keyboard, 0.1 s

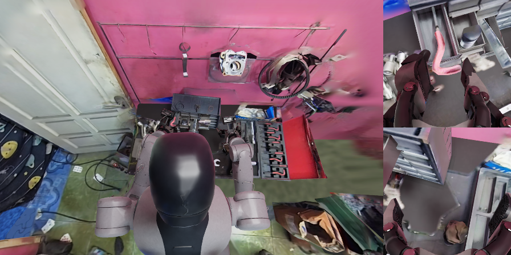R 204 1094 489, -14 57 81, 99 0 17, 121. L -104 1073 492, 28 64 71, 93 0 -36, 38. Camera 1283, 0 91 41, 100 0 0

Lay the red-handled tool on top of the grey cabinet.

L> r3 s3 x38
